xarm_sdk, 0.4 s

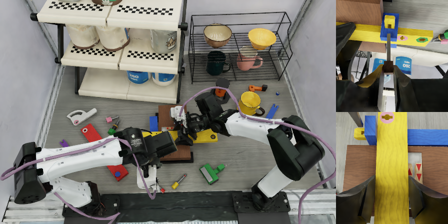R 235 -3 91, -2 87 -50, 100 2 1, 50. L 173 84 168, 39 -9 -92, -2 99 -11, 14. Camera -193 21 953, 53 0 -85, -2 -100 -1
right.set_servo_cartesian([235.1, -3.4, 90.9, 179.3, -60.0, 91.9])
right.set_gripper_position(412)
left.set_servo_cartesian([172.8, 83.5, 167.9, -173.4, 22.8, -176.0])
left.set_gripper_position(114)

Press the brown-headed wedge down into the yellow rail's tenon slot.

right.set_servo_cartesian([230.1, -9.1, 79.0, 183.1, -57.5, 87.7])
right.set_gripper_position(73)
left.set_servo_cartesian([173.9, 83.1, 154.2, -174.0, 22.8, -175.9])
left.set_gripper_position(0)
